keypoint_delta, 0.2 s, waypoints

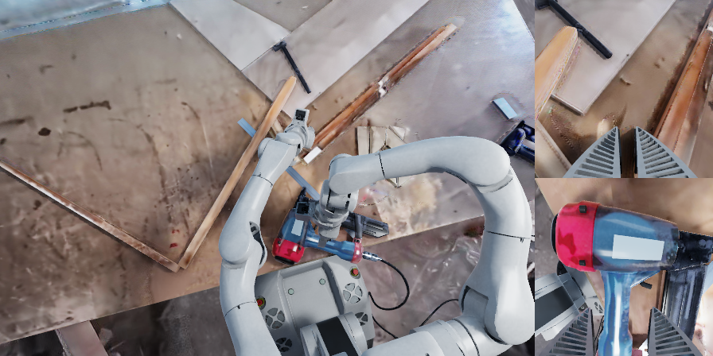R 177 1176 147, 3 99 -15, 21 14 97, 68. L 140 1228 538, 26 80 53, 95 -12 -28, 17. Camera 1300, 0 96 27, 100 0 0

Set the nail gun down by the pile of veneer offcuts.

R500500500502500505500499496 L494465493487502506515498498
